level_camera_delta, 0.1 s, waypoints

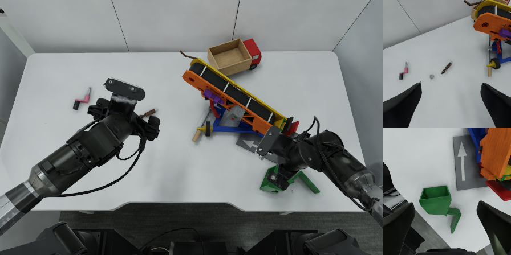R 227 711 204, -4 99 16, 55 -11 83, 94. L -147 579 290, 6 78 62, 94 17 -30, 90. Camera 847, -2 92 40, 100 2 0

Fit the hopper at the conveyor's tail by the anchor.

R498514494491496494501 L474506489497496497501
